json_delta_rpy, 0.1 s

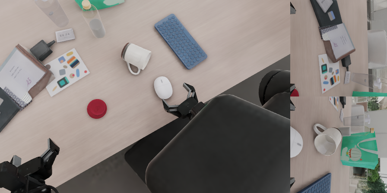R 204 -156 71, 97 -8 -22, -8 -100 0, 102. L 357 332 207, 79 -19 -58, -25 -97 -2, 107. Camera 158 31 833, 13 -11 -99, -66 -75 0

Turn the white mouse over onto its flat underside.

{"right": {"position": {"x": -0.6, "y": 2.8, "z": -0.7}, "grip": 0.95}}
